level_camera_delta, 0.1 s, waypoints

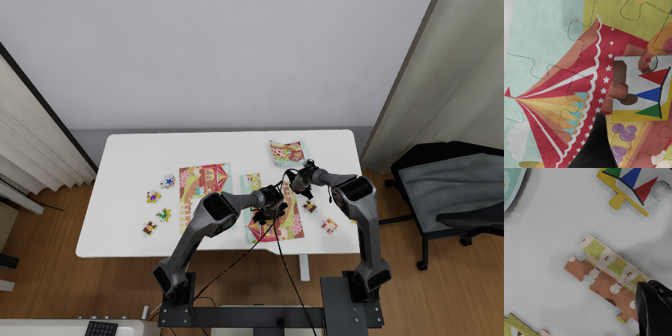R 157 1101 525, -10 97 21, 64 22 -74, 0. L 46 1117 402, 0 100 0, 90 0 43, 55. Camera 1144, -2 87 50, 100 2 0

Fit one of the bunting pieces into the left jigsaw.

R500500500500500500500 L503509501501500500501
